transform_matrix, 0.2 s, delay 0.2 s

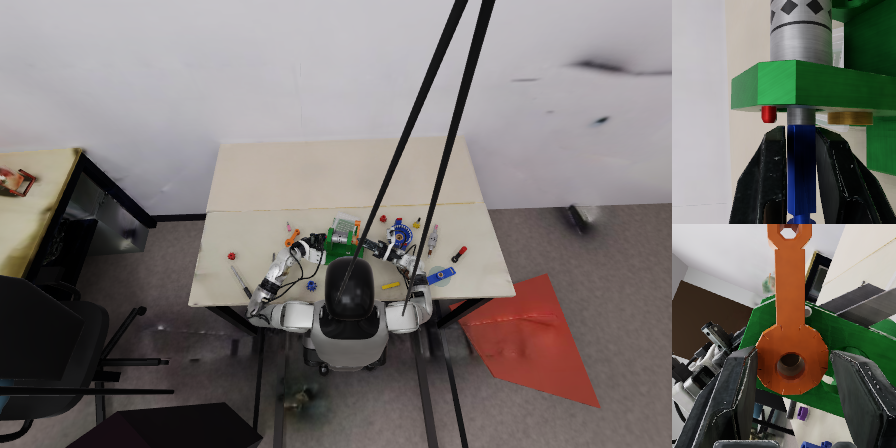R 305 -46 134, 40 91 10, 38 -7 -92, 37. L 318 89 135, 64 -65 -41, -48 7 -88, 13. Camera -179 24 1119, 49 2 -87, 1 -100 -1
right matrix: 0.831 0.384 0.402 0.305 -0.409 -0.067 0.910 -0.046 0.376 -0.921 0.101 0.134; gripper: 0.037
left matrix: -0.600 -0.477 0.643 0.318 -0.756 0.075 -0.650 0.089 0.262 -0.876 -0.405 0.135; gripper: 0.013

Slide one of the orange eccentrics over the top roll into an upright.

right matrix: 0.830 0.385 0.402 0.307 -0.409 -0.069 0.910 -0.034 0.378 -0.920 0.100 0.134; gripper: 0.000
left matrix: -0.601 -0.476 0.643 0.318 -0.756 0.075 -0.651 0.089 0.261 -0.877 -0.404 0.136; gripper: 0.000
